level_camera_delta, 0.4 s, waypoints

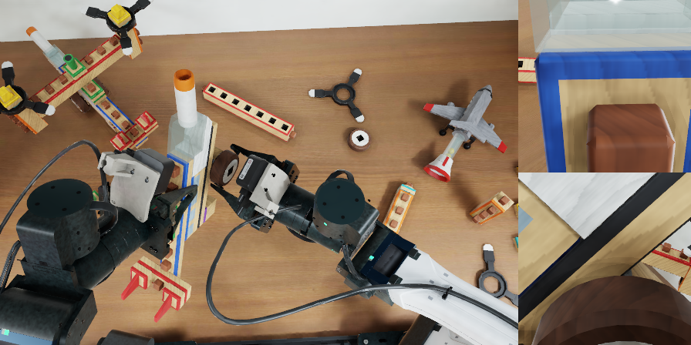R -49 579 229, -86 9 51, 47 -24 85, 54. L -113 549 192, 49 50 71, 85 -10 -51, 32. Camera 893, -1 93 36, 100 1 0

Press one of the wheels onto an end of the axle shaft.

R502500499500500500522 L500500500500499500468
